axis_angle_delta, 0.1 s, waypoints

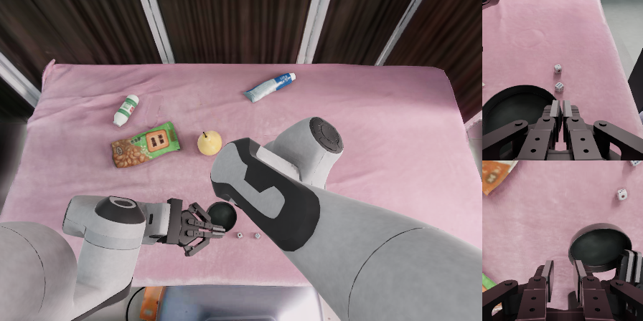R 441 -13 147, -1 48 -88, -100 -3 -1, 20. L 353 31 95, -4 -82 -58, -100 6 -1, 4. Camera 232 -37 851, 38 0 -93, -3 -100 -1

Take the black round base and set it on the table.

right position: 0.0 2.6 -1.8; rotation: -0.38 0.41 -0.83 1.9; gripper: 2.0
left position: 0.8 -0.6 1.2; rotation: -0.41 0.17 0.89 3.7; gripper: 0.0
